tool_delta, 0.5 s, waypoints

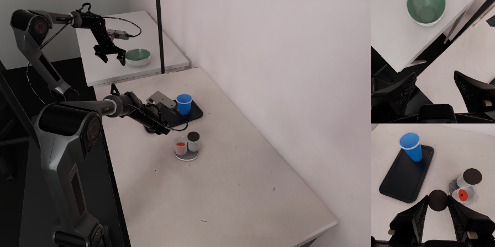R -81 608 624, 42 82 39, 69 0 -73, 44. L -340 558 1029, 10 95 30, 95 0 -31, 94. Camera 702, 0 69 73, 100 0 0

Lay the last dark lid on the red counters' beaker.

R501554469494502509487 L500500500500500500501
